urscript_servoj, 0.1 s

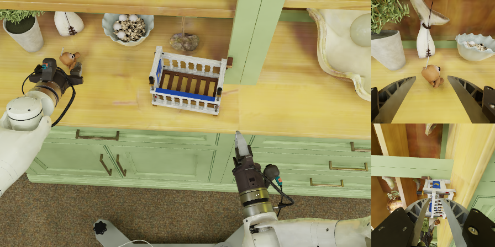R joints -26 -37 -46 -110 -160 -43 77, 463 -165 90, 98 18 -1, 0 -4 -100, 22. L joints 37 -42 -18 -63 -77 10 9, 709 334 62, 87 -4 -48, -5 -100 -1, 65. Camera 85 -26 1048, 40 0 -92, 0 -100 0
servoj([-0.4477, -0.6444, -0.7960, -1.9127, -2.7982, -0.7481, 1.3480]) # right
rq_move(183) # right
servoj([0.6516, -0.7354, -0.3228, -1.0938, -1.3519, 0.1733, 0.1537]) # left
rq_move(42) # left

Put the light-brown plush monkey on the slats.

rq_move(182) # right
servoj([0.6358, -0.7850, -0.3155, -1.0087, -1.3369, 0.1660, 0.1206]) # left
rq_move(39) # left
